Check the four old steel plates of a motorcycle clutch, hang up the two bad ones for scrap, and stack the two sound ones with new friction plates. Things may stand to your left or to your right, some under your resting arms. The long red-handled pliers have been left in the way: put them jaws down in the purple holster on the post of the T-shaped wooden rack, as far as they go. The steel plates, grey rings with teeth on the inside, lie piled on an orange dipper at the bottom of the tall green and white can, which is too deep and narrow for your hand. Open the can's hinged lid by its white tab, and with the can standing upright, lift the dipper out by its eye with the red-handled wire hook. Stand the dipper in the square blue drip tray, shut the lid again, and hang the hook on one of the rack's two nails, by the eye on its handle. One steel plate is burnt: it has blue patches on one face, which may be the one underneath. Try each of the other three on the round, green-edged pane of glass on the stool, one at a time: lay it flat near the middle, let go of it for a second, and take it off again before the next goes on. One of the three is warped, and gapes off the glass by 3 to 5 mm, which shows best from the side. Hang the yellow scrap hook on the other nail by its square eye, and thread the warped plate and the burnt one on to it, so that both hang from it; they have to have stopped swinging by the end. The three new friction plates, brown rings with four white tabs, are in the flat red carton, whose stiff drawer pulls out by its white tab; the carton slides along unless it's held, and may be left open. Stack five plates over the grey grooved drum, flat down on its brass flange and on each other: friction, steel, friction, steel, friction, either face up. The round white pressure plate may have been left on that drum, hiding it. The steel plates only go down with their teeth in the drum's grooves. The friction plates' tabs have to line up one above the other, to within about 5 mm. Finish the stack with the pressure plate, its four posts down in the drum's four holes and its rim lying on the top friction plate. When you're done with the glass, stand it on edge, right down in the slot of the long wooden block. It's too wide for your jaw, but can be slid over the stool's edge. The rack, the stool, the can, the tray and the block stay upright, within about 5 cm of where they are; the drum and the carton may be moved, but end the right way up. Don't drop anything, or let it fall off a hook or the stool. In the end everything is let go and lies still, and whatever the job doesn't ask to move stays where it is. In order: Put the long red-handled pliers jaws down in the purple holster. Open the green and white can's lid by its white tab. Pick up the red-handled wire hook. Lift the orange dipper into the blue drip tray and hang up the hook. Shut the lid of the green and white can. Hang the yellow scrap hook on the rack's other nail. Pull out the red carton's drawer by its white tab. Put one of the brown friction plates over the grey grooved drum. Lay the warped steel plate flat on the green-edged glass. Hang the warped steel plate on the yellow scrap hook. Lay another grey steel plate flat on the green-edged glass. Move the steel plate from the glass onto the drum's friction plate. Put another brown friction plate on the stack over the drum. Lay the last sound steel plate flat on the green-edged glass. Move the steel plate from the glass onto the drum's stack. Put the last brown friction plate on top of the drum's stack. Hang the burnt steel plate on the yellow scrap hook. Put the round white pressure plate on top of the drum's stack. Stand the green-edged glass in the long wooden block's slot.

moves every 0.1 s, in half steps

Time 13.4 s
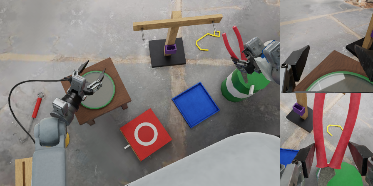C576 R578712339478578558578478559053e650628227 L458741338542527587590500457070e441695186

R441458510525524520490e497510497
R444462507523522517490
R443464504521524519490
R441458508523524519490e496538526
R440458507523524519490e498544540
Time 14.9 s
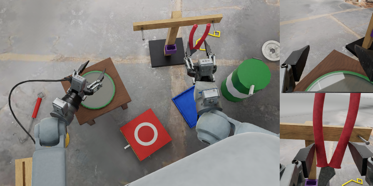C576 R544710348492514599599488510053e626675233 L458741338542527587590500457070e440695186

R468556518526498499490
R468564516522498498490
R471564519522498498490
R472558524523498500490
R474556522520498499490
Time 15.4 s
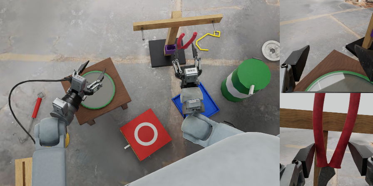C576 R537722352490494599599487509053e614686235 L458741338542527587590500457070e440695186

R485536516511498498490
R493522523
R494510528e478514509
R491506529e478514509
R497504525
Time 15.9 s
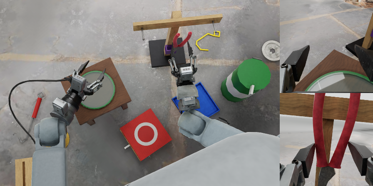C576 R534729357489490599598485510053e607690238 L458741338542527587590500457070e440695186

R498502523504502500490
R497500520
R497500520
R497500518
R496500518
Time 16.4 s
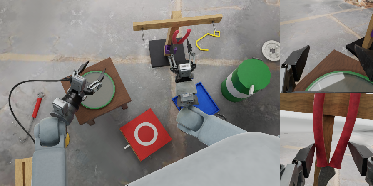C576 R534731361489489599598485509053e604692240 L458741338542527587590500457070e440695186

R497498514
R496494509
R498494506
R498494506
R498494506
R498492506
R498492506
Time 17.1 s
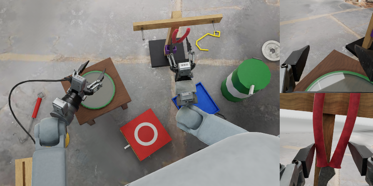C576 R534732362490489599598485509053e603693241 L458741338542527587590500457070e440695187

R499494504
R499494504
R499494504
R499496502
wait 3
R499502502501498503490
